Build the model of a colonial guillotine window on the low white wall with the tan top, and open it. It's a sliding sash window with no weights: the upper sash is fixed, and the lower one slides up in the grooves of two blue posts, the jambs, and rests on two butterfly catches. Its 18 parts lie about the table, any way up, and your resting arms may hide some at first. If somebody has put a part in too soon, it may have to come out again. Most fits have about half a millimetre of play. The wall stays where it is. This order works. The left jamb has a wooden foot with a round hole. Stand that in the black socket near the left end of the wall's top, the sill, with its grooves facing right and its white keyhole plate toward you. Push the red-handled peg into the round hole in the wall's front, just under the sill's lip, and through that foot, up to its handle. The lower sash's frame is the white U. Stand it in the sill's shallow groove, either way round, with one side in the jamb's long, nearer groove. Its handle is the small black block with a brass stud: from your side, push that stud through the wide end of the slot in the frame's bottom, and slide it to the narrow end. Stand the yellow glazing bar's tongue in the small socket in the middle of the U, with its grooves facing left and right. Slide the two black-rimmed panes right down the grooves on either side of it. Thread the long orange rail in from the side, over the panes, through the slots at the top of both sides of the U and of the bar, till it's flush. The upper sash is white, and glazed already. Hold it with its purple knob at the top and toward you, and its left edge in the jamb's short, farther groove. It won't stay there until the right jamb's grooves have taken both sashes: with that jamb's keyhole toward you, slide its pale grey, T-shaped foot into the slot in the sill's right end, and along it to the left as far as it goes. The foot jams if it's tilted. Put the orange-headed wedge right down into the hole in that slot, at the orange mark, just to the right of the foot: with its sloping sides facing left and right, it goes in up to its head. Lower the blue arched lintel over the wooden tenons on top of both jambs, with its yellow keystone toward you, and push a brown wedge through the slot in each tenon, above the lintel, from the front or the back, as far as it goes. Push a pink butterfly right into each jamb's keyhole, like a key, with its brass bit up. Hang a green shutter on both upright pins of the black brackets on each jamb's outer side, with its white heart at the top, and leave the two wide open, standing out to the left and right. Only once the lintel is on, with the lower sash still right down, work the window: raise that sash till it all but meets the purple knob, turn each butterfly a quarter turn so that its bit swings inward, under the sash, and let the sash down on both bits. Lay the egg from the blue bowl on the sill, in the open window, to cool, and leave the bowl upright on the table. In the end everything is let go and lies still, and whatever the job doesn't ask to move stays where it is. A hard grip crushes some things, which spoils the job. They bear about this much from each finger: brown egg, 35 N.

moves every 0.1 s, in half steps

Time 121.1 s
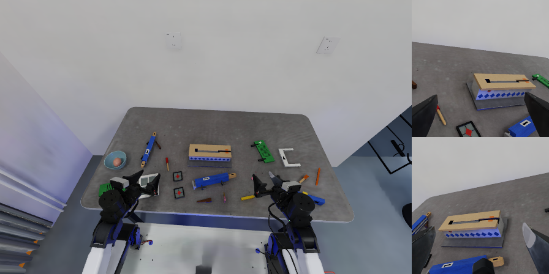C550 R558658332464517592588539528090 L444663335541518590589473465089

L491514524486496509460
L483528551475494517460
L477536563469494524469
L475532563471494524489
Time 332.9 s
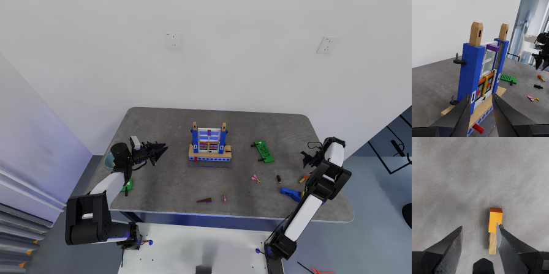C550 R641709364496600505561506421033 L455662369586509551551484416022

R525502473490504493500 L481504487511512515500
R524502471490504493500 L485502487511510511500
R525502473490504493500 L487500487509510510500
R519502477492504494500 L489496489509508510500
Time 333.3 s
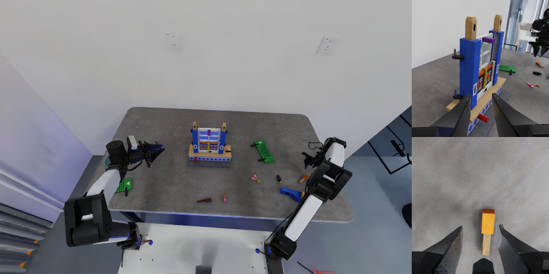C550 R643709363499600503560503420033 L452662367588513547548493412022

R509502485494502496500 L489496489509508510500
R504502494 L487498489509508510500
R502500496 L491500490506508506500
L498500494
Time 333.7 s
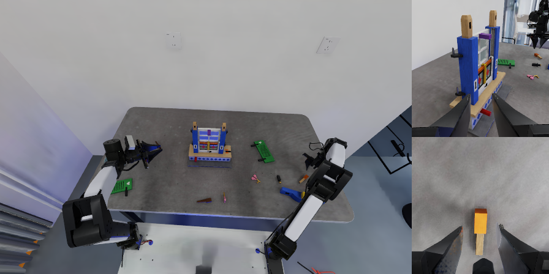C550 R644710361500600501560501420033 L450662366588515545545499411022

L502498496
L502496496
L502496496
L502496496
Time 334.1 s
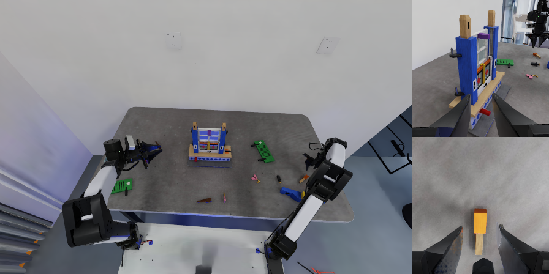C550 R644710361500600501560500420033 L450662366589515544544500410022

hold
hold
hold
hold
R500516500
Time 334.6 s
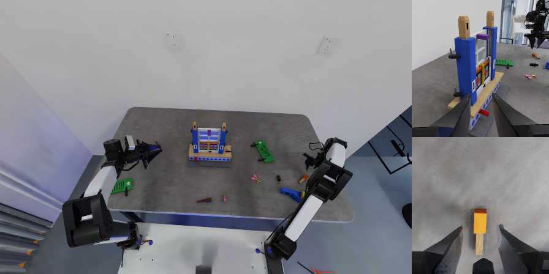C550 R644710361500600500560500420033 L450662366589515543544500410022

R500530500500502500500
R502528500
R504522502
R502520502
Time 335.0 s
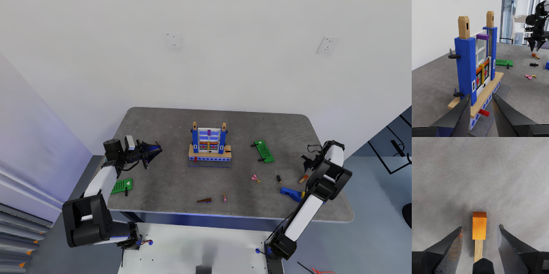C550 R644714361500600500560500420033 L450662366589515543544500410022

R502520502
R502518502502502500500
R502512502
R500512502
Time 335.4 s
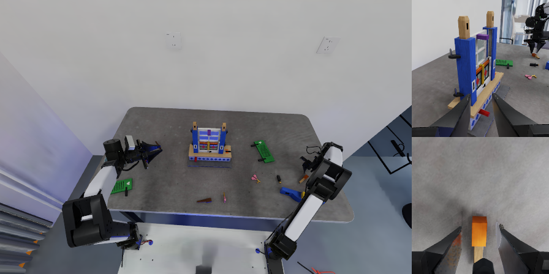C550 R644717361500600500560500420033 L450662366589515543544500410022

R500516502
R498518502
R500512502
R500504502
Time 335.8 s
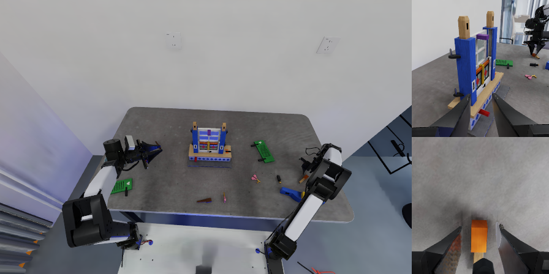C550 R644720360500600500560500420033 L450662366589515543544500410022

R500502502502502500467
R500502502502502500467
R498500502500500500481
R498500502500500500486
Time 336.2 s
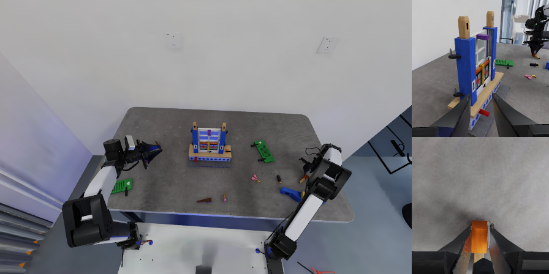C550 R644720360500600500559500420016 L450662366589515543544500410022

R500500502502500500486
R500500500502502500486
hold
hold
hold
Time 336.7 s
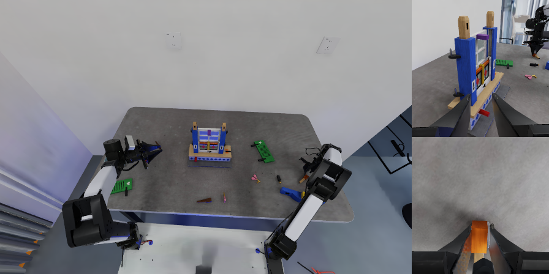C550 R644720360500600501559500419016 L450662366589515543544500410022

hold
R500478500
R500456500
R472448505510494495490
R444450509518490491490
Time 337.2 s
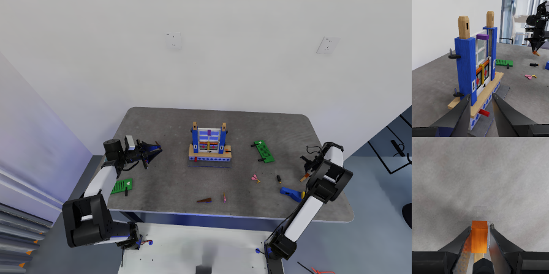C550 R641714360502600504560502420016 L450662366589515543544500410022

R447462515520488491490
R449468521523488489490
R443472515525490487490
R445472517523490487490
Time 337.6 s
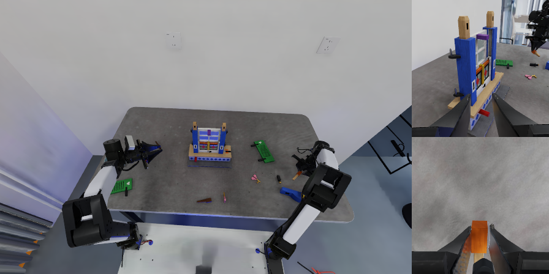C550 R629708362507598518566508426016 L450662366589515543544500410022

R443470521525488485490
R441470517527488485490
R449470517525490485490
R449468519525492485490
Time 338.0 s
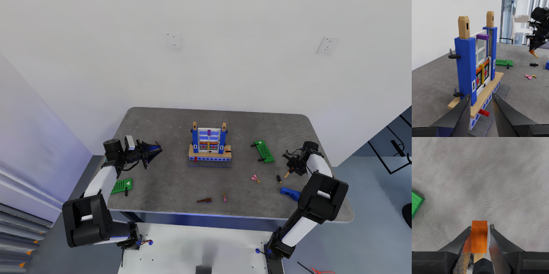C550 R618705364512594531572513432016 L450662366589515543544500410022

R443468517527490485490
R447468517525490487490
R449466519527492485490
R443466517527492483490
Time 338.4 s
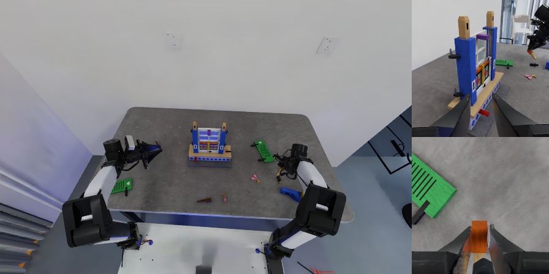C550 R605700366517586547579517441016 L450662366589515543544500410022

R447466517525490485490
R449464519527492487490
R445464517529492484490
R447466517525492487490
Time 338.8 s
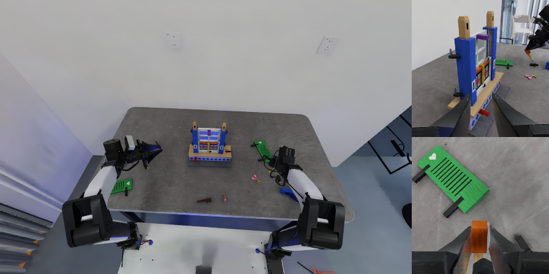C550 R593696369519577561585519450016 L450662366589515543544500410022

R449468521527492485490
R443468525529492484490
R449470523527492487490
R449470527529492486490
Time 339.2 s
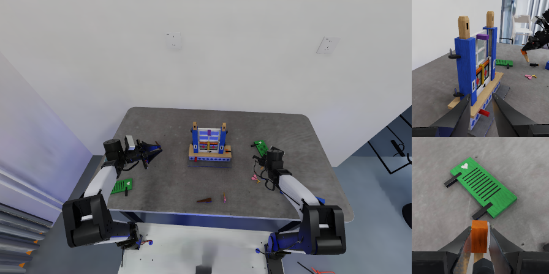C550 R583693371519567572589519459016 L450662366589515543544500410022

R443472529531492486490
R447472529527492487490
R449472529527492487490
R443472529529492484490
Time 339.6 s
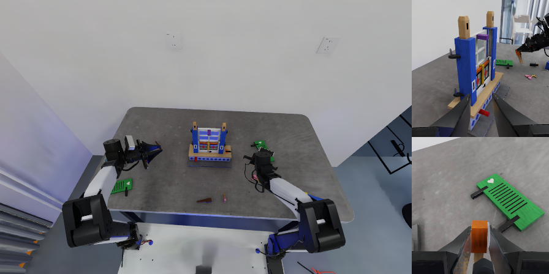C550 R572691376519553583593518467016 L450662366589515543544500410022

R447474527527492487490
R445472527527492487490
R441472529529490486490
R445474525527490487490
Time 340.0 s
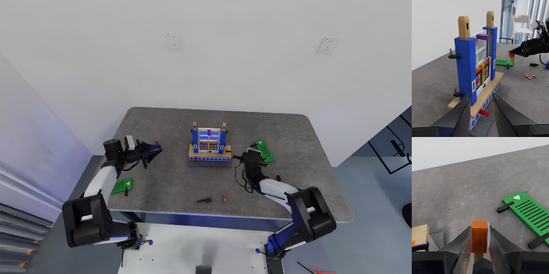C550 R558688381515537592597514479016 L450662366589515543544500410022

R445472525529492486490
R439470525531492486490
R445472523527492489490
R447468523527492489490
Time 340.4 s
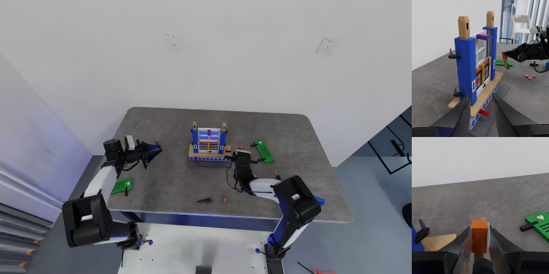C550 R547686386510521597599509488016 L450662366589515543544500410022

R449472521525492489490
R453476519523492489490
R465478516520496491490
R473486511516498493490
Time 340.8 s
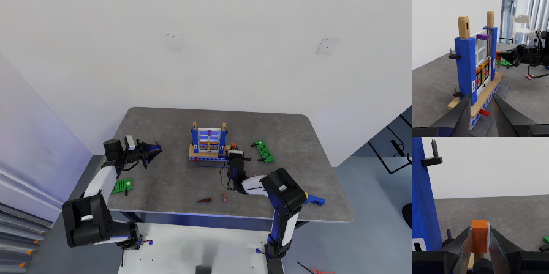C550 R538684389506509599600505494016 L450662366589515543544500410022

R476492507512498493490
R482496507510498495490
R486496507510498495490
R486496505510498495490
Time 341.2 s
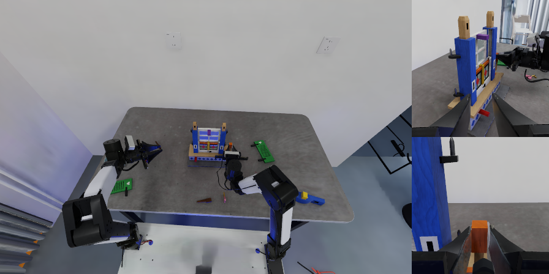C550 R535685390504503600600502496016 L450662366589515543544500410022

R484496505508498496490
R484496505508498498490
R488498505506498498490
R492496502
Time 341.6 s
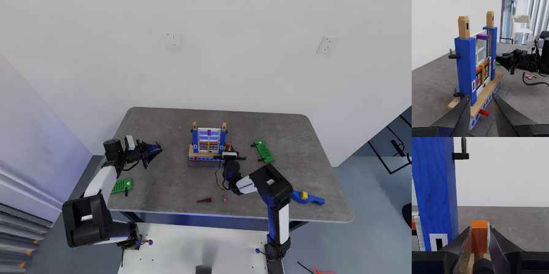C550 R533686391503500600600501497016 L450662366589515543544500410022

R496494500
R498494500
R498494500
R498496500
R498496500
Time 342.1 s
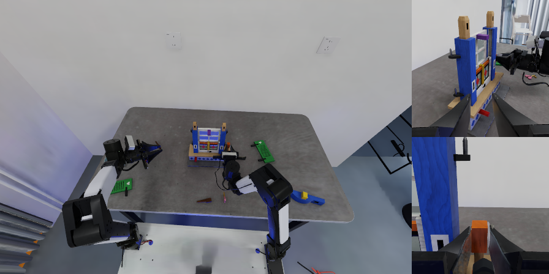C550 R532686391503500600600501497016 L450662366589515543544500410022

R498496500
hold
R501490488490494493490
R505484476477490485490
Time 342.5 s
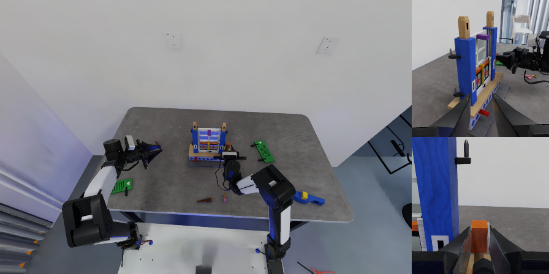C550 R532685390502501600600499498016 L450662366589515543544500410022

R506486468467486482490
R508500466463484480490
R510508463461484478490
R512508461461484478490
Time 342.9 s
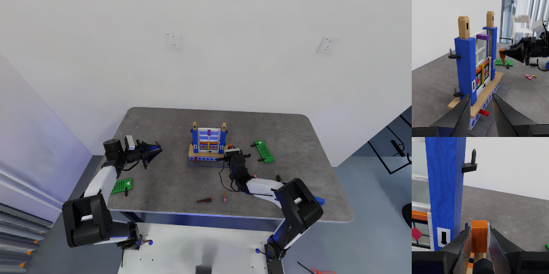C550 R534680383492524597599488511016 L450662366589515543544500410022

R512504459461486478490
R512500459463486480490
R512500457463484480490
R514500457463484480490
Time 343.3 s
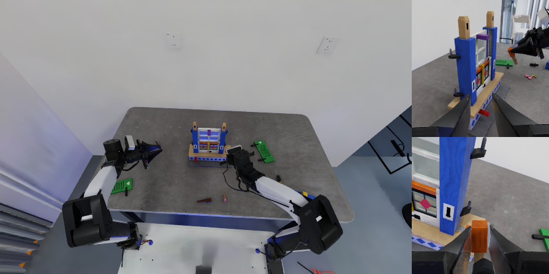C550 R535678376487546588595480524016 L450662366589515543544500410022

R512508455463484480490
R510518455463484480490
R508530458463482480490
R506536460465482482490
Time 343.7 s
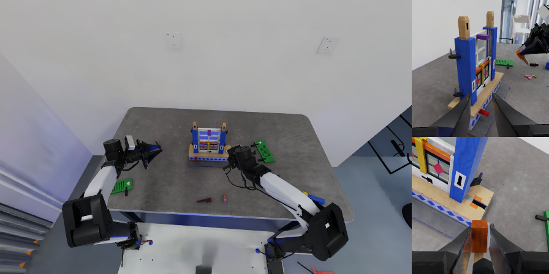C550 R537681369485566574589476539016 L450662366589515543544500410022

R502542460465480482490
R500546462465480482490
R502546462467480482490
R502544462467482484490
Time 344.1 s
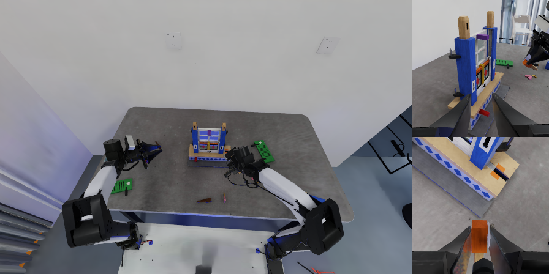C550 R536689362486582556580477555016 L450662366589515543544500410022

R502544462467482484490
R502542462467480484490
R502542460467480482490
R500542460467480482490
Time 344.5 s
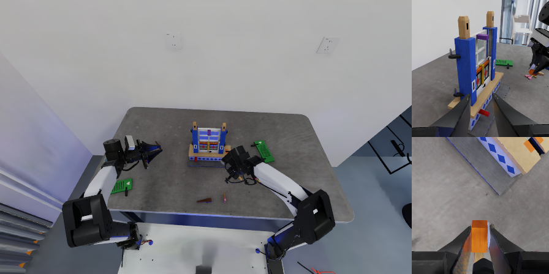C550 R537697356490593537571481568016 L450662366589515543544500410022

R500542458465480484490
R502542458465480484490
R502544458465480484490
R502544458467480484490
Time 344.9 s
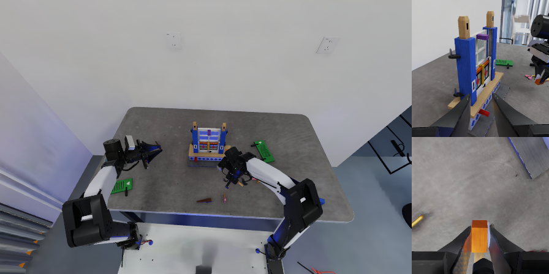C550 R536706349497599515560490580016 L450662366589515543544500410022

R502544466473484487490
R503542474479490491490
R501536482486492493490
R501520486490496497490
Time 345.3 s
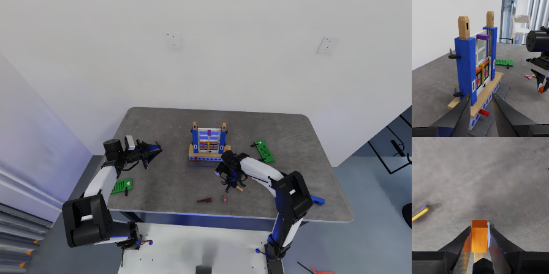C550 R536713345502600504554496584016 L450662366589515543544500410022

R501516490494498498490
R502518494
R502516494
R500514496
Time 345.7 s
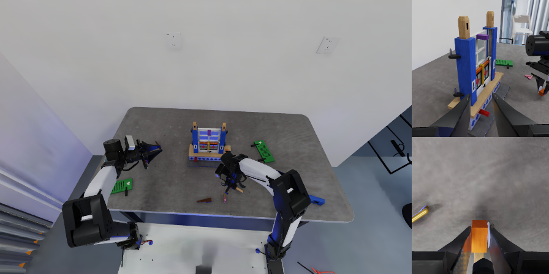C550 R537716345502600503553496585016 L450662366589515543544500410022

R500514496
R502518496
R502510496
R502510496
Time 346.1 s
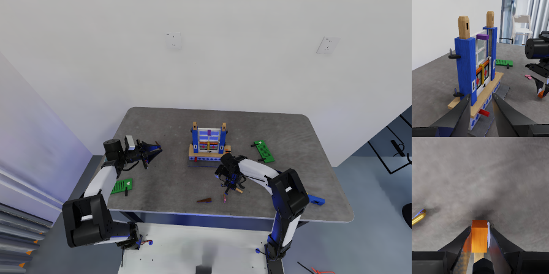C550 R536718345502600503553496585016 L450662366589515543544500410022

R502514496
R502512494
R502506496
R502502496
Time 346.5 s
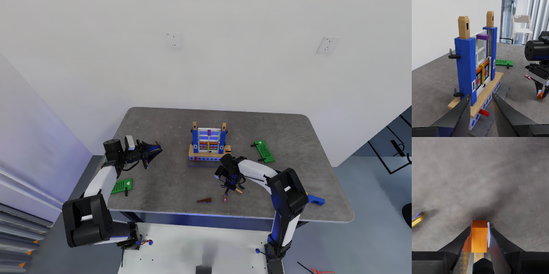C550 R536719345502600503553496585016 L450662366589515543544500410022

R502500494
R502500494
R502502494
R502502496
hold
R502500498500500500514
R500500498500500500514
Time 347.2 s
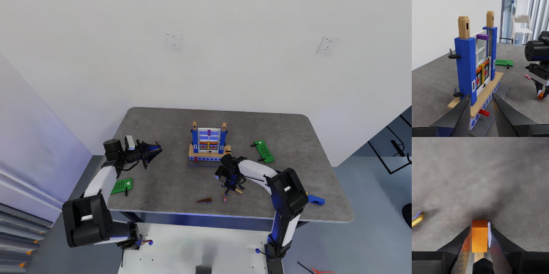C550 R536720345502600502553497585017 L450662366589515543544500410022

R500500500500500500511
hold
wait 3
R498482500
R498468500
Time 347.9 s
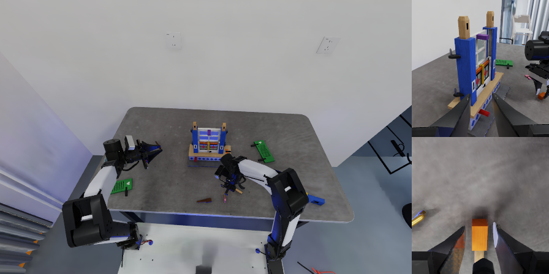C550 R536718345502600503553497585028 L450662366589515543544500410022

R500466498
R500474498491500490500
R498480498485502485500
R500486498485502481500
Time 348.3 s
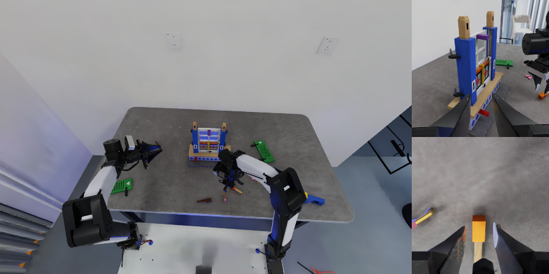C550 R535713346506600498553499585028 L450662366589515543544500410022

R506492494489502485500
R504492496489502485506
R502488500487502481506
R502488498485502479500
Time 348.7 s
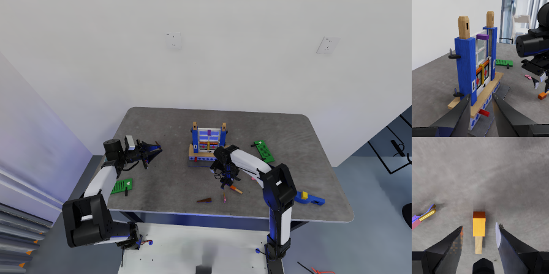C550 R534711346515598491553500585033 L450662366589515543544500410022

R506490494487500483500
R508496494491500488500
R508500496498500492500
R506502498
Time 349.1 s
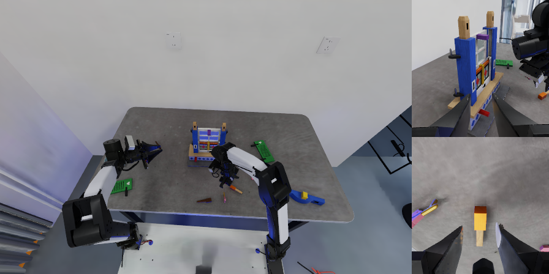C550 R534710346520597486553501585033 L450662366589515543544500410022

R504502498
R506502498
R504502498
hold
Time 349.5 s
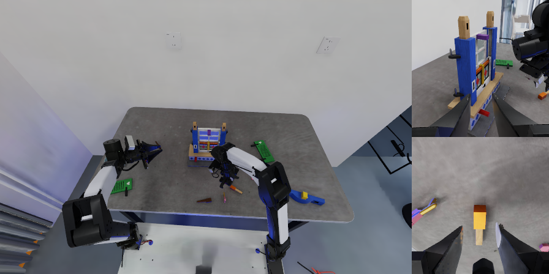C550 R534710346521597487553500585033 L450662366589515543544500410022

hold
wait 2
R504516498
R508528498
R504524502
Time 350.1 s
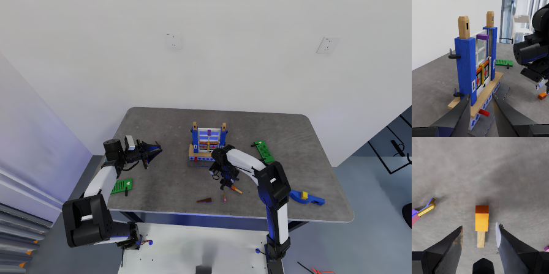C550 R536713345522596485554501584033 L450662366589515543544500410022

R502520504
R502518504
R504518504
R504516504
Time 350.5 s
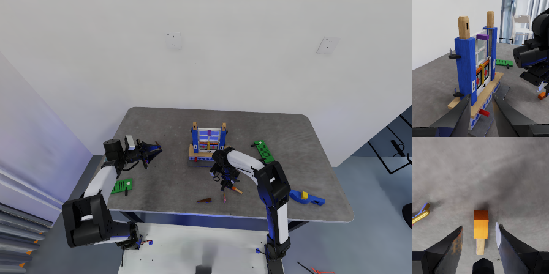C550 R536716344522597486554500584033 L450662366589515543544500410022

R502512504
R500512504
R502514502
R504516502
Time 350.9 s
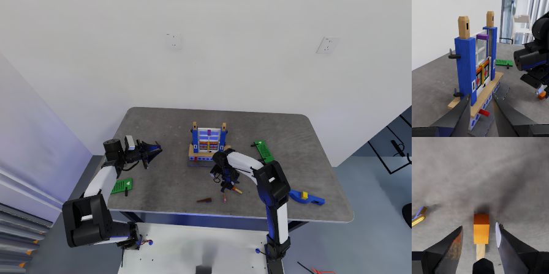C550 R537719344522597486554500584033 L450662366589515543544500410022

R502510504
R498504504
R498500504500500502467
R500500504500500502467
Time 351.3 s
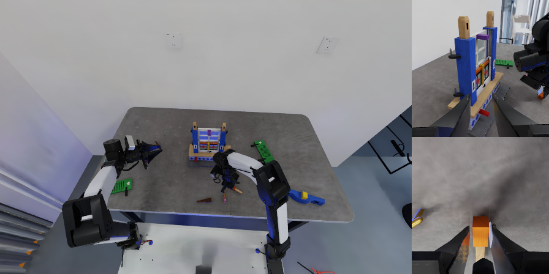C550 R537720344522597486554500584017 L450662366589515543544500410022

R500500502500500502482
R498500502500500502486
R498500502500500502486
R498500502500500502486
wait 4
R500478502
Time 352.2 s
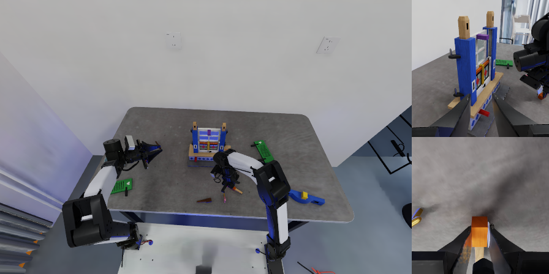C550 R537719345521597486554500584016 L450662366589515543544500410022

R500456500
R502440504503496514490
R506438508505492526490
R507442512508488534490
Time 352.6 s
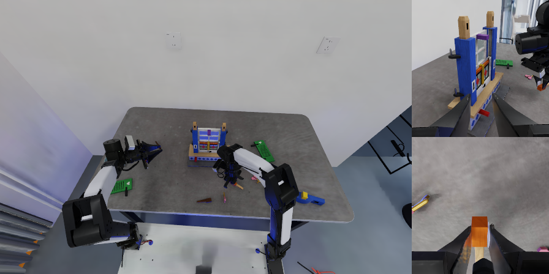C550 R537710347513599490553502585016 L450662366589515543544500410022

R505448514510486538490
R499452514510486540490
R497452516510486540490
R497450516510486542490
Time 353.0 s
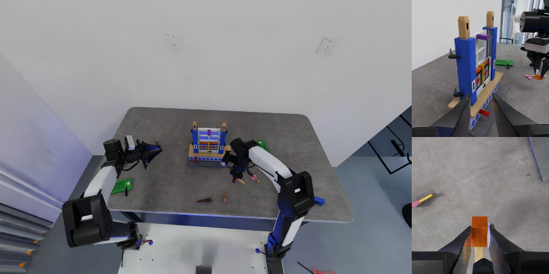C550 R539700351487599498545508589016 L450662366589515543544500410022

R497448516510484542490
R495448516512484541490
R495448516512484541490
R491450521514484543490
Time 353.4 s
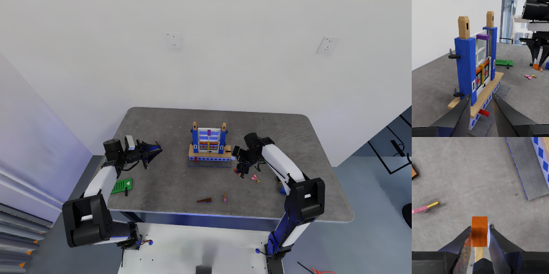C550 R540691354462593503536512593016 L450662366589515543544500410022

R489454525514486543490
R484464537514486543490
R480470547514484543490
R479482555514484543490
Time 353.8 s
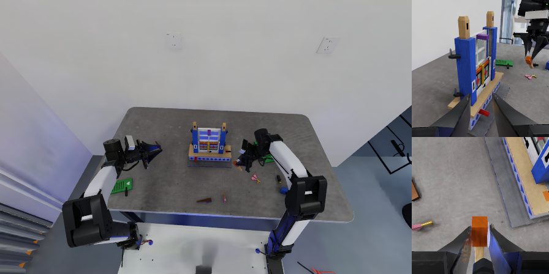C550 R539686363439579507526512596016 L450662366589515543544500410022

R479486557514484543490
R477486559514486543490
R477484559512486543490
R479482559512486543490
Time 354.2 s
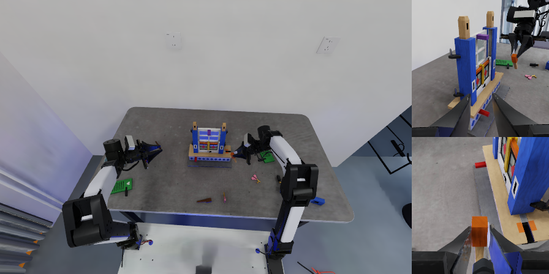C550 R536685375421561507516509598016 L450662366589515543544500410022

R481484557512486543490
R486488533510490530490
R485488527507492526490
R486488533507492526490
